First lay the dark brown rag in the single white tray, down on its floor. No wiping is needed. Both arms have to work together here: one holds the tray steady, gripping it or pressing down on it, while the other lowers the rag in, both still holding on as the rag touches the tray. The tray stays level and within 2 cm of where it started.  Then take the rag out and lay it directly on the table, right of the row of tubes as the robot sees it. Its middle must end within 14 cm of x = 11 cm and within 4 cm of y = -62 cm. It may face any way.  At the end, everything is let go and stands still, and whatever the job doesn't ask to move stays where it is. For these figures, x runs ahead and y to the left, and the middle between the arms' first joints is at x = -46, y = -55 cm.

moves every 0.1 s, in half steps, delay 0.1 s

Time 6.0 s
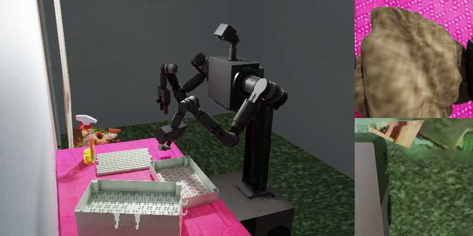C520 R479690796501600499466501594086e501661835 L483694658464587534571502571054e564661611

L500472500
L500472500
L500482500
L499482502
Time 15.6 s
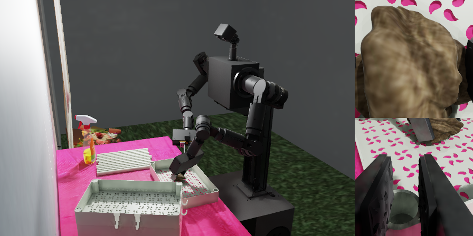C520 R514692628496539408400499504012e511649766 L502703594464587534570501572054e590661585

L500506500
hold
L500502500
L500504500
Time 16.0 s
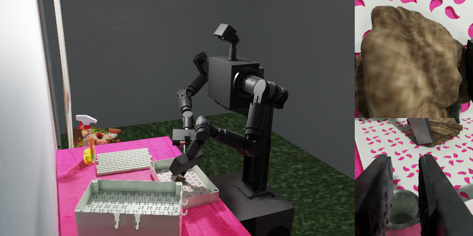C520 R514692628496539408400499504012e511649766 L502704594464587534570501572054e590661585

L500504500
L500504500
hold
hold
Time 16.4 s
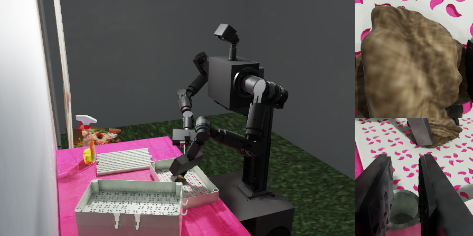C520 R514692628496539408400499504012e511649766 L502705594464587534570501572054e590661585

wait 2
L500498500
L500494500
L500494500499500502533
L500496500500500500533
R503490499 L501486498500500500512
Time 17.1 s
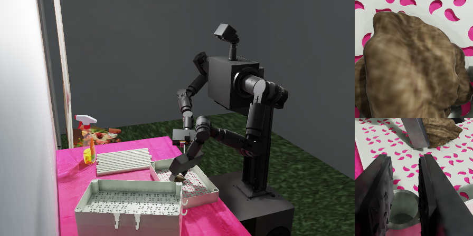C520 R514692628496539408400499504012e510649766 L502704594463586534570501571080e590661585

R502478501 L501476498
R500472500 L500474500
R497484501 L500484500
R497488501500500500540 L502484497
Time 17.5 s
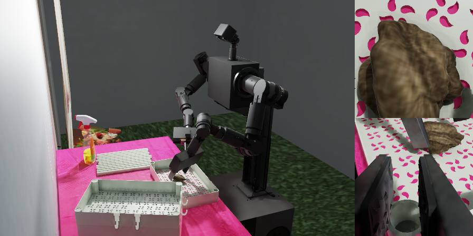C520 R515689628497539408400499503012e507646765 L502700594463587534570501571086e589660584

R498484499500500500540 L506478494
R498480499500500500540 L506474494
R500480500500500500534 L506474494
R499488502500500500516 L503484495
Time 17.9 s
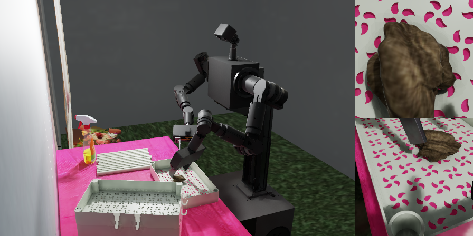C520 R515685628497539408400499503076e505643765 L503696593464587534570501571086e589659583

L501496498
hold
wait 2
R499506506e497504505
R497520524e491518523
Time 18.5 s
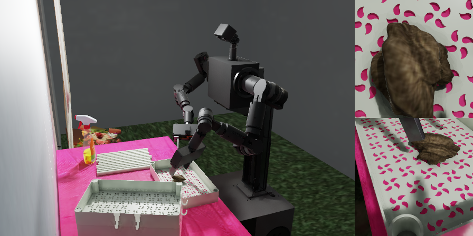C520 R515684629497539408400499503086e504642766 L503694593463587534570501571086e589658582

R494534548501502498500e484534544
R494544571e480548567
R494546590498504496500e480558589
R493540606496506495500e486564606
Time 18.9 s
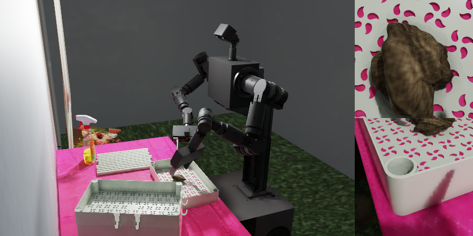C520 R514692641497539408400500504086e501650777 L503694593463587534570501571086e589658582

R493528618494508499500e495564622
R490510626491512499500e508558632
R488492629489514503500e517548635
R487476628488516504500e526534633
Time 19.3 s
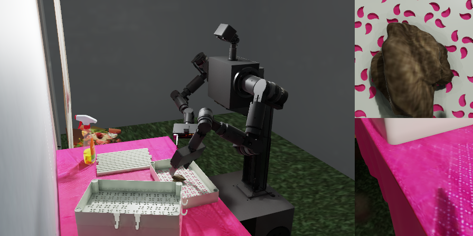C520 R513695666491533406401502510086e501662803 L503694593463587534570501571086e589658582

R486464621488516504500e531520625
R486458606488514504500e532510612
R486458590490514505500e530502592
R491462567494510506500e525496567
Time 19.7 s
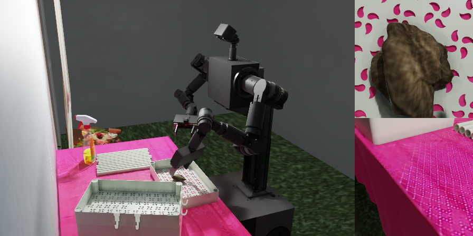C520 R510687691479524405402500521086e506666828 L503694593463587534570501571086e589658582

R494478541496506502500e514496539
R498494515e505498515
hold
hold
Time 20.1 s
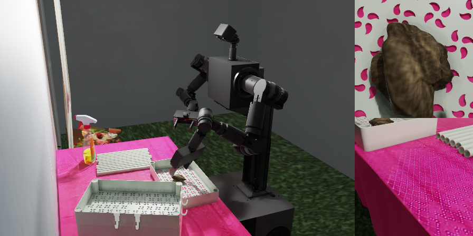C520 R509683698475521405403499525086e509666836 L503694593463587534570501571086e589658582

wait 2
L499512502
L495524504
L494526506
L497526505
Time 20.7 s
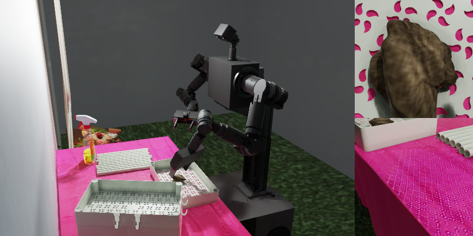C520 R509683698475521405403499525086e509666836 L503697593463587534570501572086e589659583

L498528503
L498528503
L499520502
L502514501
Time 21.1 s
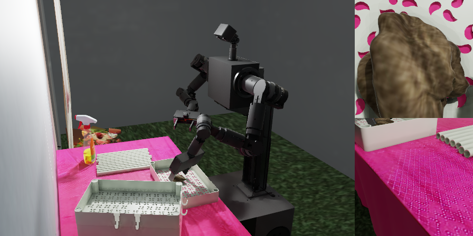C520 R509683698475521405403499525086e509666836 L502703594463587534570501571086e590661584

L500510500
L500508500
L500504500500500500495
L499500502500500500495
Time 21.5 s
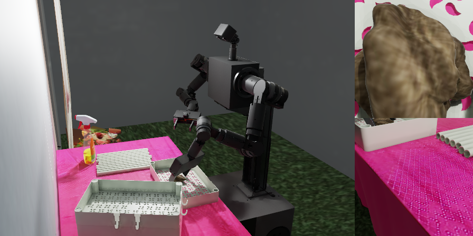C520 R509683698475521405403499525086e509666836 L502705594463587534570501572085e591662585

L499500502500500500494
L500500500500500500494
L500500500500500500494
L500500500500502500494
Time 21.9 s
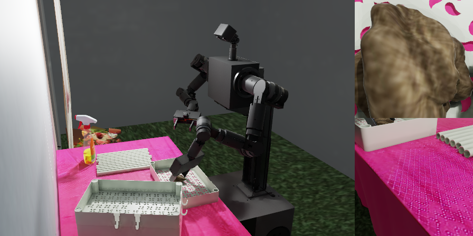C520 R509683698475521405403499525086e509666836 L502705594463587534570501571075e590662585

L500500500500502500494
L500500500500500500494
L500500500500500500494
L500500500500500500494
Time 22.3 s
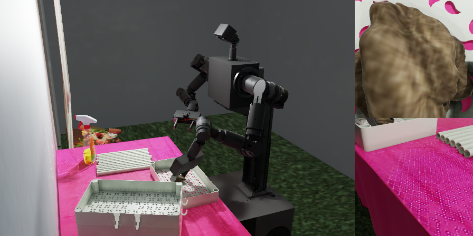C520 R509683698475521405403499525086e509666836 L503705594464587534570501571065e590662585

L500500500500500500494
L500500500500500500494
L500500500500500500494
L500500500500500500494
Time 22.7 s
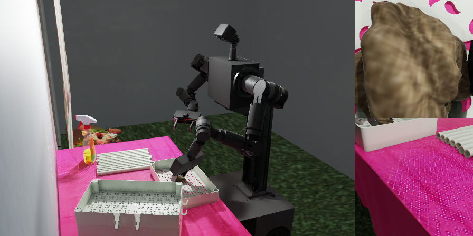C520 R509683698475521405403499525086e509666836 L503705594464587534570501571056e590662585

L500500500500500500494
L500500500500500500494
L500500500500500500495
L500500500500500500495
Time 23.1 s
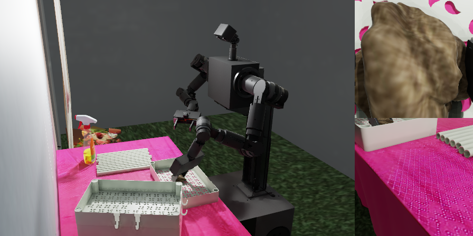C520 R509683698475521405403499525086e509666836 L503705594464587534570501571053e590661585

L500488500500500500507
L500476500
L500472500
L500472500
L500472500
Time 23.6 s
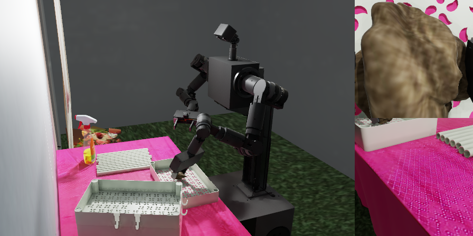C520 R509683698475521405403499525086e509666836 L503700594464587535570501571053e589660584

L498472499
L498472499
L500482500
L500482500
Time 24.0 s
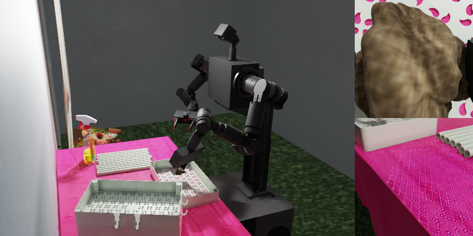C520 R509683698475521405403499525086e509666836 L502695594464587535570501571053e588658583

L500476500
L500472500
L500472500
L500472500
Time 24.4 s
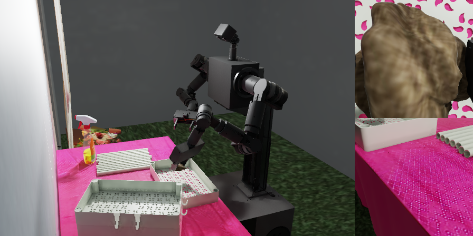C520 R509683698475521405403499525086e509666836 L502690594464587535570501571053e586656582

L500472500
L498472499
L498482499
L500482500
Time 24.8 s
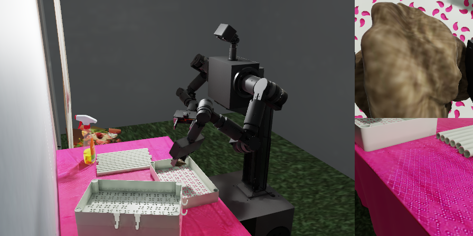C520 R509683698475521405403499525086e509666836 L502684594464587535570501571054e584654581

L500474500
L501472498
L501472498
L500472500
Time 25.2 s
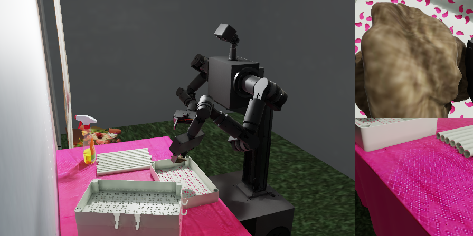C520 R509683698475521405403499525086e509666836 L503679594464587535570501571054e583651580

L500472500
L500472500
L498482499
L498494499
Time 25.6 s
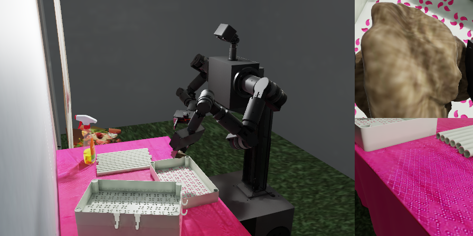C520 R509683698475521405403499525086e509666836 L502673594464587535570501571054e581648579

hold
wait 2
L490506513503498499500e494502506
L460522546508496498500e476506520
L424542589513496494500e451510541
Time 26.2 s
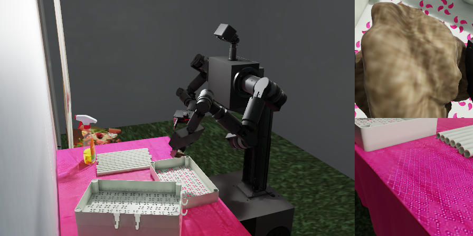C520 R509683698475521405403499525086e509666836 L500674597464586536569499572054e579648580

L399558633517494492500e431510563
L386564669514494492500e419506582
L388566701509498494500e414498597
L397558721e416488610
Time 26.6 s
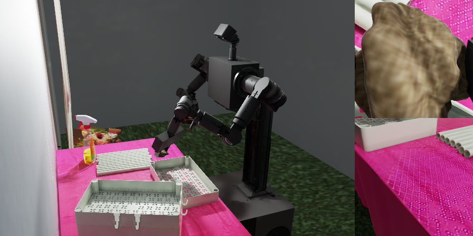C520 R509683698475521405403499525086e509666836 L478687628467584543565487575054e564650595

L411544725498502503500e423478617
L428526716494504510500e436468618
L445508696491508515500e451464610
L459494665491508518500e463464597
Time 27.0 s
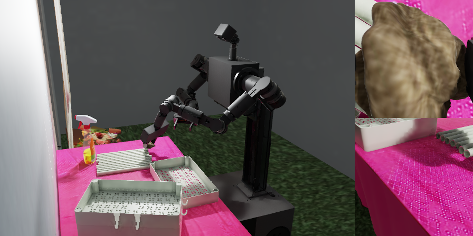C520 R509683698475521405403499525086e509666836 L460696675465584542567491574053e549645618

L472486621492506516500e479470572
L485488570496504510500e487480544
L496494526e495492516
L500498504
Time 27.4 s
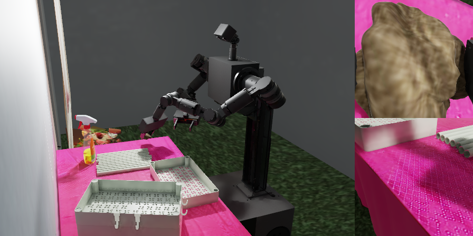C520 R509683698475521405403499525086e509666836 L455694697459582540570501571053e544639633

hold
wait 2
L500512500
L500524500
L500528500
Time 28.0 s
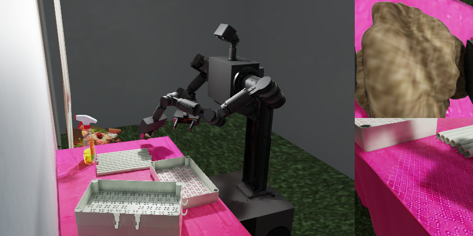C520 R509683698475521405403499525086e509666836 L454695697458582540570501572053e544639633

L500528500
L500528500
L500528500
L500520500
